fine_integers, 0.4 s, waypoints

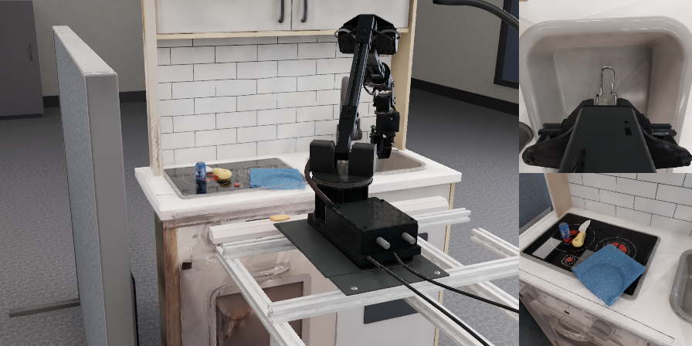R 339 -277 85, -1 0 -100, -100 2 1, 22. Camera -810 433 454, 90 -32 -30, -34 -94 0
33890,-27735,8487,21928,-22445,-142,2242

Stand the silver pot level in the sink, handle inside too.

33859,-27606,2619,22118,-22260,-370,972
